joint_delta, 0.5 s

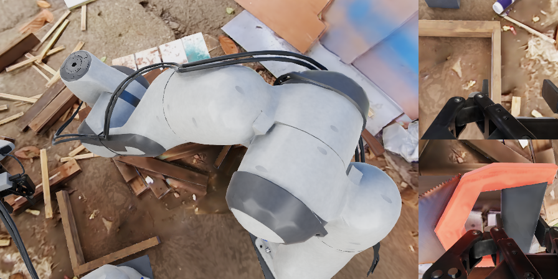R joints 31 13 7 -122 -9 132 46, 448 80 369, 2 -8 -100, 5 100 -8, 40. L joints 21 18 5 -130 11 117 14, 329 477 287, -54 -3 -84, -6 100 0, 65. Camera 68 -37 1187, 30 -10 -95, -31 -95 0

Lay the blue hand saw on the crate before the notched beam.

R503512495499495512503461 L500500500500500500500501
